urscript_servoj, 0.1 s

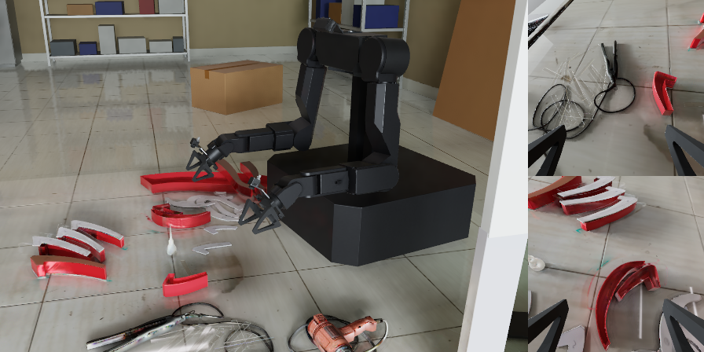R joints -6 9 -1 -84 -1 -2 40, 595 -293 216, 76 -15 -63, -8 -99 14, 95. L joints 5 -8 0 86 -1 0 -34, 607 264 237, 84 9 -53, 0 -99 -15, 99. Torso joints 328. Base. Camera 1164 1524 892, -41 -85 -34, -90 43 0
servoj([-0.1002, 0.1501, -0.0220, -1.4735, -0.0099, -0.0385, 0.6999]) # right
rq_move(13) # right
servoj([0.0957, -0.1345, -0.0030, 1.5029, -0.0199, -0.0055, -0.5990]) # left
rq_move(2) # left
set_torso([0.328])
set_base([0.000, 0.000, 0.0000])

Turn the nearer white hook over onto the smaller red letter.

servoj([-0.1127, 0.1041, -0.0220, -1.4671, -0.0089, -0.0850, 0.8730]) # right
rq_move(50) # right
servoj([0.0957, -0.1345, -0.0041, 1.5029, -0.0199, -0.0055, -0.5990]) # left
set_base([0.000, 0.000, -0.0001])
